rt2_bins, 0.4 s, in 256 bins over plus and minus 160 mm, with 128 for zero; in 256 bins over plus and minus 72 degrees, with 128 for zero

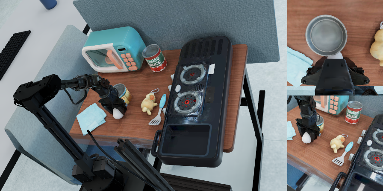R 251 93 28, 0 1 -100, 5 -100 -1, 38. Camera -172 -512 743, 48 52 -71, 34 -85 -40

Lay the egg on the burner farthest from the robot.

0 124 125 146 128 130 128 99
